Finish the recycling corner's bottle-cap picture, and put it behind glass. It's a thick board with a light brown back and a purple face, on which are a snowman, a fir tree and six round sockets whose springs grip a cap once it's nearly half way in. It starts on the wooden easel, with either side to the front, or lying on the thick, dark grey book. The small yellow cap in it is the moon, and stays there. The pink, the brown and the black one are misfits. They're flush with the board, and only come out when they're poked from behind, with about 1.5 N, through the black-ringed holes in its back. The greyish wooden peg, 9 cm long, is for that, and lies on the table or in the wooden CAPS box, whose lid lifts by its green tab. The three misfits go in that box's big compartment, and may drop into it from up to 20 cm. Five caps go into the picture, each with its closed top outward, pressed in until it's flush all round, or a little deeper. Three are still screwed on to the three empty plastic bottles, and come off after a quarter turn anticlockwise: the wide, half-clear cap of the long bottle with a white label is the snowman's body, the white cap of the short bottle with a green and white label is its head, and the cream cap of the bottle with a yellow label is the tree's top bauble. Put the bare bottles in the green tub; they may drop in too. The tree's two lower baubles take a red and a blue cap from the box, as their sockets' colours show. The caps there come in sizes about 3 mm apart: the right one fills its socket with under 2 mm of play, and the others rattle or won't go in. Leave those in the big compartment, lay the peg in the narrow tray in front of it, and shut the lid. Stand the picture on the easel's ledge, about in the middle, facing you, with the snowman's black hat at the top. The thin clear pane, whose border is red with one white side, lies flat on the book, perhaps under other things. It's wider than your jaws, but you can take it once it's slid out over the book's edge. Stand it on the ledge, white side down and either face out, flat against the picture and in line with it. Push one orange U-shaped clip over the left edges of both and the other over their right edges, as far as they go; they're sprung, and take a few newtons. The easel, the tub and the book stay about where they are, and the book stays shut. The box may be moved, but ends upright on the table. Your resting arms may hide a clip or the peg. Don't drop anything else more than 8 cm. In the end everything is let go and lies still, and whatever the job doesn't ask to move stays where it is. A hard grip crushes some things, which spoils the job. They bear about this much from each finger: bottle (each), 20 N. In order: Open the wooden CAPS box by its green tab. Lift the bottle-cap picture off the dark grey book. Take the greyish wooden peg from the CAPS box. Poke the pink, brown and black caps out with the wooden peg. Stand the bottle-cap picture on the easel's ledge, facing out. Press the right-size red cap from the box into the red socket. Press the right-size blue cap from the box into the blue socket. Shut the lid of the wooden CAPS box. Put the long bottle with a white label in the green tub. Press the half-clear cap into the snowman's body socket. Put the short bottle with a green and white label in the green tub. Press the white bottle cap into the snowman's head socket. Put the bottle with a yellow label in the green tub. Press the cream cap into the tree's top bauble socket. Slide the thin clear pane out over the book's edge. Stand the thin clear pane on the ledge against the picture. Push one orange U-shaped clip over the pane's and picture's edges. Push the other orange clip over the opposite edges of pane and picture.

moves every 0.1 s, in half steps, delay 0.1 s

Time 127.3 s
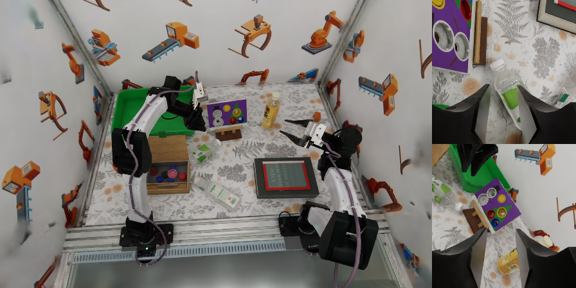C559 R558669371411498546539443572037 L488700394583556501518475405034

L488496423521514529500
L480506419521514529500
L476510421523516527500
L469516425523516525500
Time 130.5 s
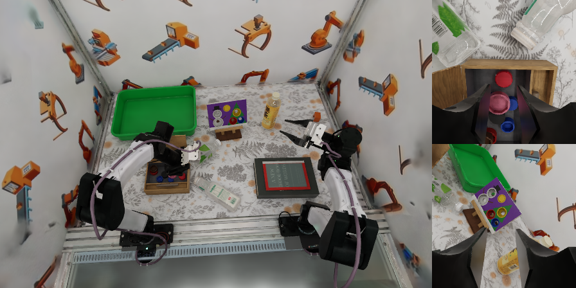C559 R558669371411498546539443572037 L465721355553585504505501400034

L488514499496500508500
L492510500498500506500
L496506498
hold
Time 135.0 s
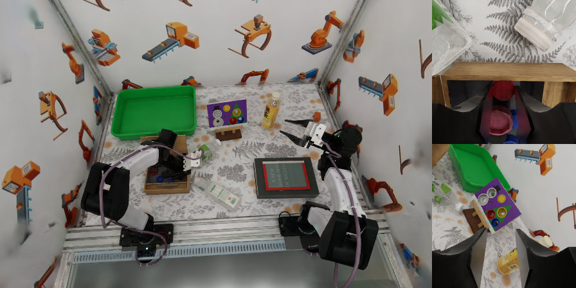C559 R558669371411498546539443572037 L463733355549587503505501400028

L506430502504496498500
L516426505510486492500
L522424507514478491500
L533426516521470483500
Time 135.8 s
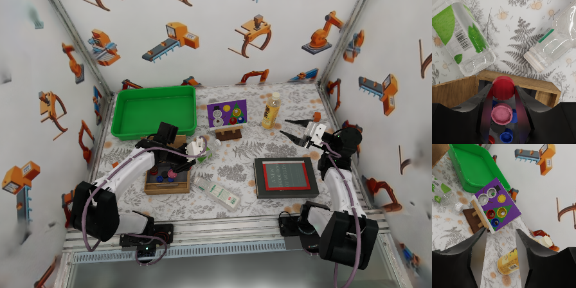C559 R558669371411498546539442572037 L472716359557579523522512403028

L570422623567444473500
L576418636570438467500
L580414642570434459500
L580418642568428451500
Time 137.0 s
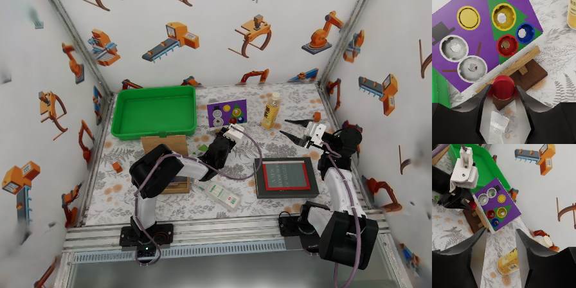C559 R558669371411498546539442572037 L512713397526512596590534471028

L505464524539420440500
L509472526528436447500
L516476535524452455500
L496482542518466467500
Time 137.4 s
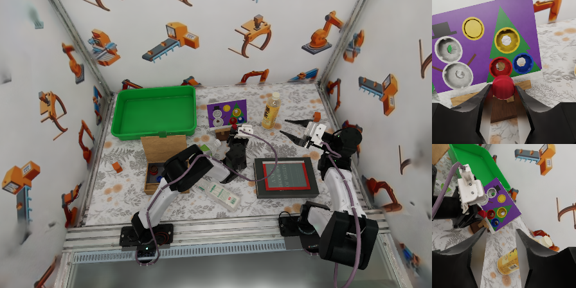C559 R558669371411498546539442572037 L521714403498492600599514503028

L480490545511476478500
L466494532507482486500
L467492528507484488500
L469492525506486490500
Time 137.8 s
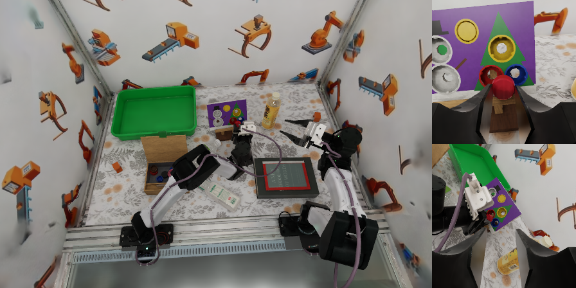C559 R558669371411498546539442572037 L523715408490489599599506510028

L475490519504488490500
L477488513504488490500
L479484511507490488500
L479486511504490490500
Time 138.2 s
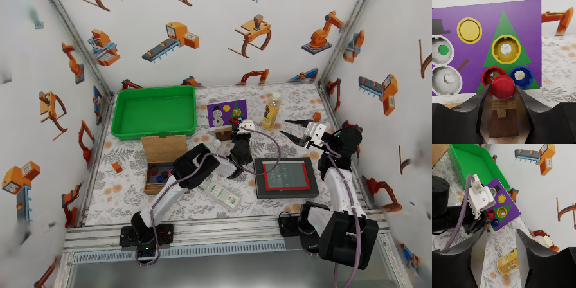C559 R558669371411498546539442572037 L522715409489489599599506512028

L478488509504490490500
L478488509504490490500
L480488507504490490500
L488490503504492492500
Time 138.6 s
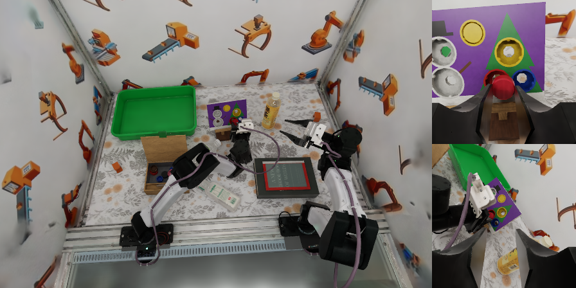C559 R558669371411498546539442572037 L520715410487488598599505514028

L494494500502496494500
hold
hold
hold
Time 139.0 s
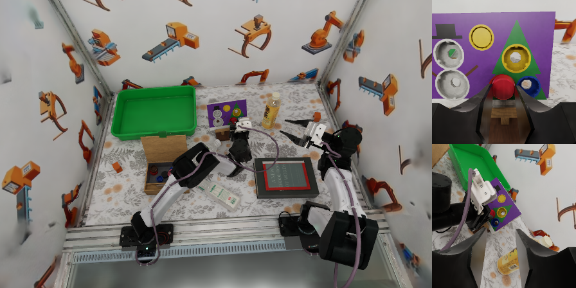C559 R558669371411498546539442572037 L519713411483487598599501517028

hold
L500502500
hold
L498500500
L496500502500502500500
L496500502
L496502504
L496502504
L496502506
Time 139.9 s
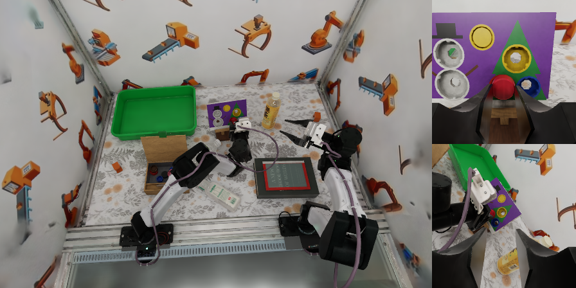C559 R558669371411498546539442572037 L519713411483487598599500517028

L498504506
L498504506
L500504504
L500504504
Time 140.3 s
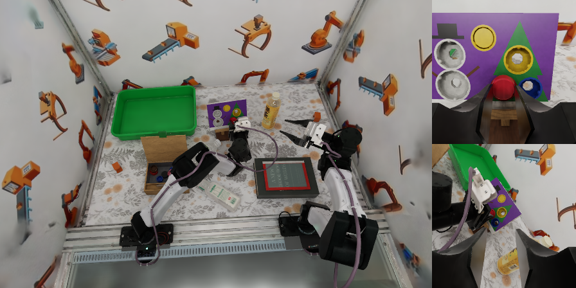C559 R558669371411498546539442572037 L518713411483487598598499517028

L500504504
L500504504
L500504502
L502504502
L504504500
L502504498
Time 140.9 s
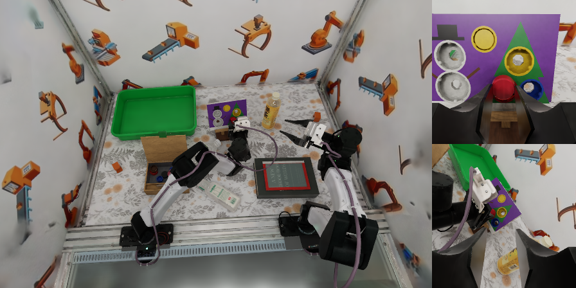C559 R558669371411498546539442572037 L518713412483487598599499517028

L500504498
L500504498
hold
hold
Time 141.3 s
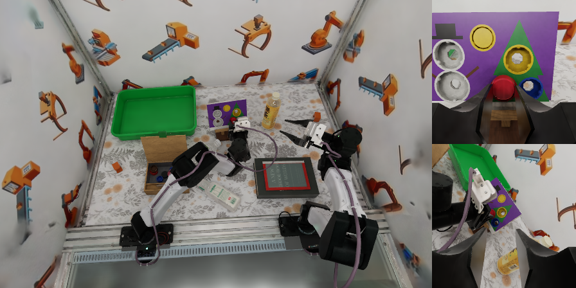C559 R558669371411498546539442572037 L518714412484487598599500516028

hold
L502508496495498514500
L504514492493496528500
L502520492496500504500
L498526492499504478500
L498528492494500500500
L507526488491496532500
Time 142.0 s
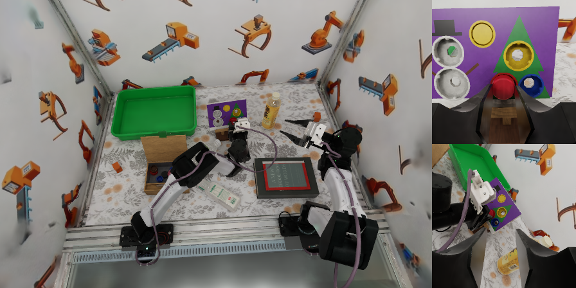C559 R558669371411498546539442572037 L518715411485487598599499515028

L502524492493496514500
L496524496497500484500
L498524494494496502500
L502524492489492532500
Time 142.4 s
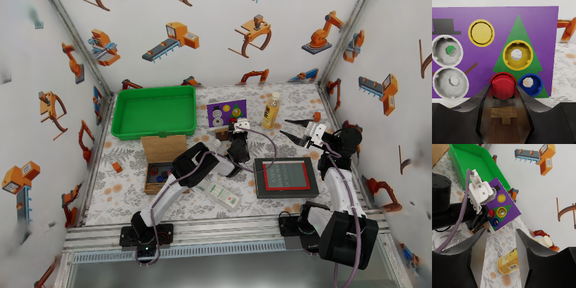C559 R558669371411498546539442572037 L518715411485487598599499515028

L500522494491496514500
L496520498497500484500
L498520498494496502500
L500518496489494530500
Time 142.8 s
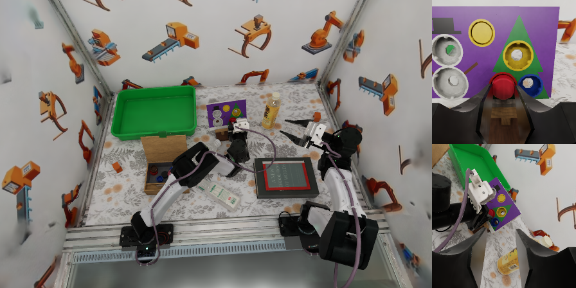C559 R558669371411498546539442572037 L518715412485487598599497515028

L500518496489496516500
L496516502492498492500
L498516502488496505500
L502516498485494525500
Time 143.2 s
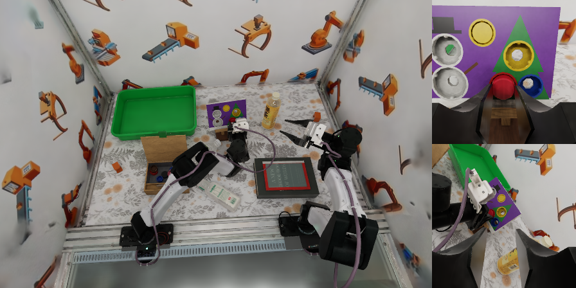C559 R558669371411498546539442572037 L518715412485487598599497515028

L502512500485496515500
L498510504488498499500
L496506506488498501500
L500504504490498508500
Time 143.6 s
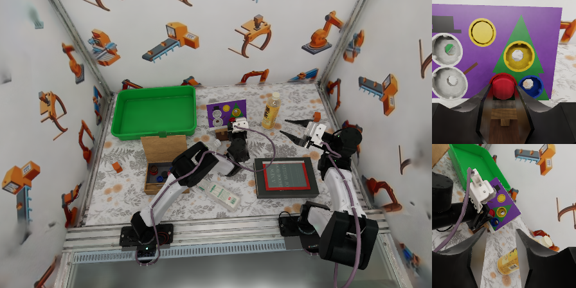C559 R558669371411498546539442572037 L518715412484488598599496515028

L502502502490498510500
L502502500492498510500
L502502500492498510500
L502502500492498510500
L502502502492498510500
L502502502492498510500
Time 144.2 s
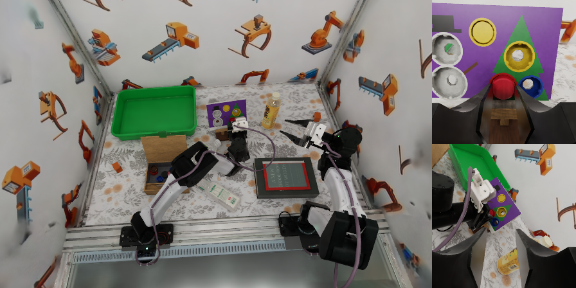C559 R558669371411498546539442572037 L518715412484489598599496516028

L502502500492498510500
L502502500494500508500
L502502500496500506500
hold
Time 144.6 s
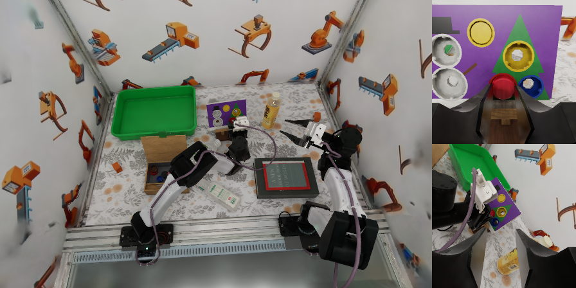C559 R558669371411498546539442572037 L518715412484491598599499516028

hold
hold
hold
L500498498502500496514
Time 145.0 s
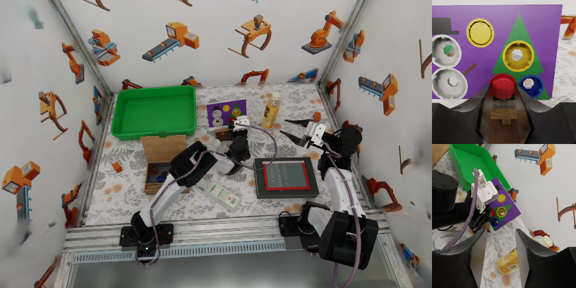C559 R558669371411498546539442572037 L518715412484491598599500516028

L500496498504500494509
L498498498506500492505
L496496500509500488500
L496494498509500488500
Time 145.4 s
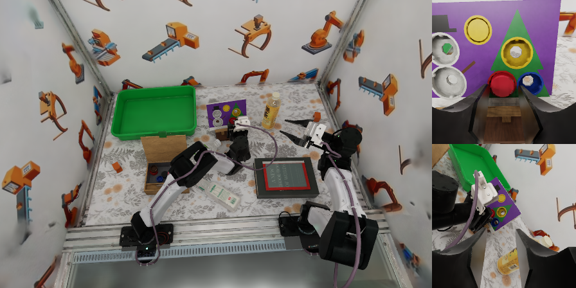C559 R558669371411498546539442572037 L518716412484492598599502516038

L496494496509500488500
L496492490509500488500
L499488484509500488500
L497488486509500488500
L493486486506498492500
L493482486502498496500
L495474486
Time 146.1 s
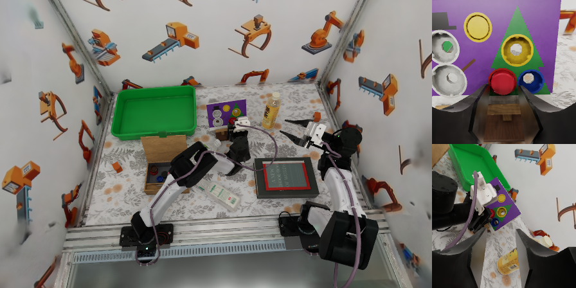C559 R558669371411498546539442572037 L518717412485493599599503516038

L495466486502498496500
L495460488504498492500
L494460490506498490500
L494460490509498486500
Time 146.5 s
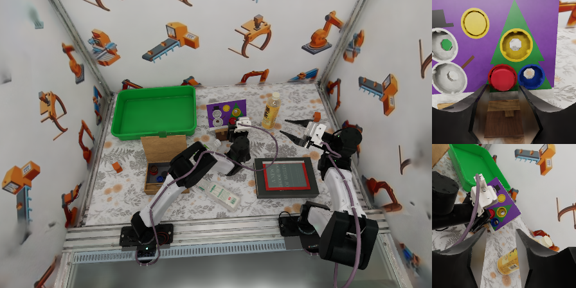C559 R558669371411498546539442572037 L518718411485495599599507515038

L496460490511498486500
L496460490511498486500
L496458492511498484500
L498460492511498484500
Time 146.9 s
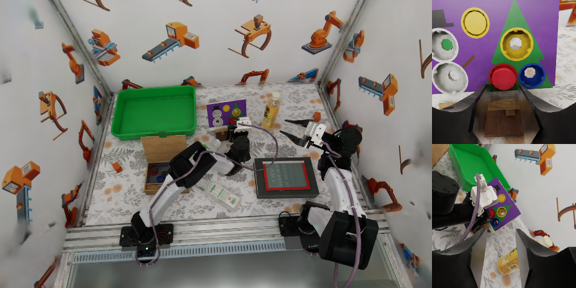C559 R558669371411498546539442572037 L518718411485496599599508515038

L498464494511498484500
L498474496511498486500
L498486498508498490500
L498492500506498494500
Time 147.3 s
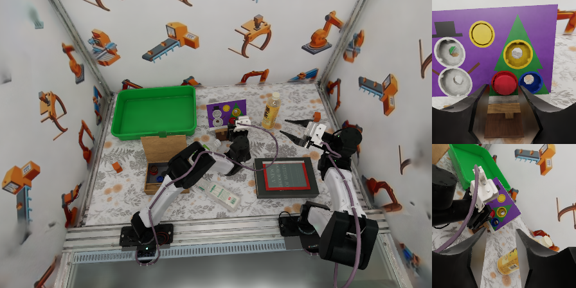C559 R558669371411498546539442572037 L518713410484493599599503516038

hold
hold
L502508502
L502510502
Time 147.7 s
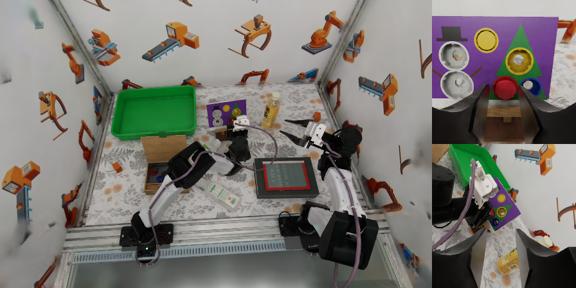C559 R558669371411498546539442572037 L517711410483491598599499517038

L502510502
L502510502
L502510502
L502510502
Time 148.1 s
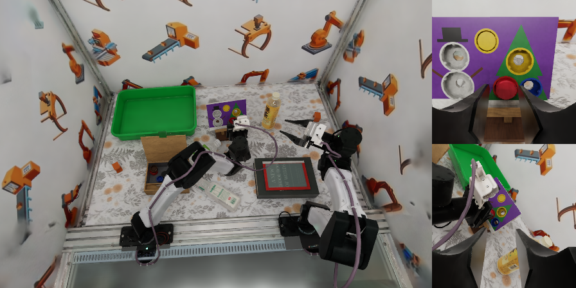C559 R558669371411498546539442572037 L517711410483491598599500517038

L502510502
L504510502498500502495
L506510500498500502495
L504510504498500502490
L502510506498502502490
